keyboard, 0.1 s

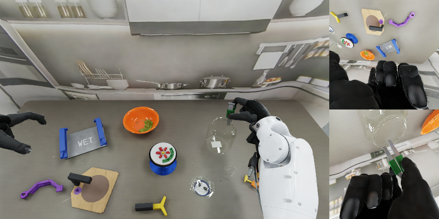R 251 475 466, -71 55 43, -50 4 -87, 25, tips -20 -131 176, -21 -174 175, -13 -137 112, 1 -131 102, 13 -132 90. L -359 385 260, 62 78 -5, -25 27 93, 94, tips -39 102 184, -38 216 180, 2 139 117, 13 138 106, 27 128 86. Camera 696, 0 70 71, 100 1 0

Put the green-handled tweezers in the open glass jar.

R> x1
